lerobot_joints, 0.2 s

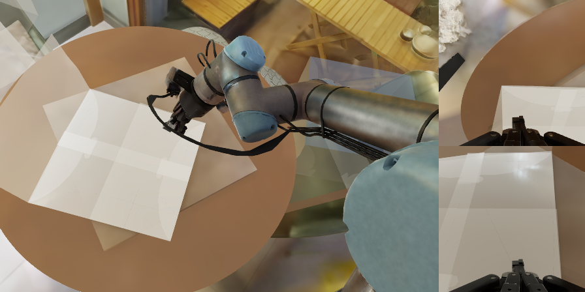R joints 86 -65 110 -141 -63 121, 593 -92 47, 11 44 -89, 85 -51 -14, 0. L joints 85 -68 88 -93 -116 124, 556 273 179, -29 -41 -86, 82 -57 0, 1. Camera 217 52 751, 36 -31 -88, -36 -91 18
{"right_j1.pos": 86.3, "right_j2.pos": -65.0, "right_j3.pos": 110.2, "right_j4.pos": -141.2, "right_j5.pos": -63.3, "right_j6.pos": 120.9, "right_grip.pos": 0, "left_j1.pos": 85.2, "left_j2.pos": -68.3, "left_j3.pos": 87.7, "left_j4.pos": -93.5, "left_j5.pos": -115.6, "left_j6.pos": 123.8, "left_grip.pos": 1}

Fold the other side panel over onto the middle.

{"right_j1.pos": 86.3, "right_j2.pos": -64.9, "right_j3.pos": 110.3, "right_j4.pos": -140.9, "right_j5.pos": -63.5, "right_j6.pos": 120.8, "right_grip.pos": 0, "left_j1.pos": 83.0, "left_j2.pos": -71.0, "left_j3.pos": 91.5, "left_j4.pos": -96.4, "left_j5.pos": -115.6, "left_j6.pos": 121.2, "left_grip.pos": 0}
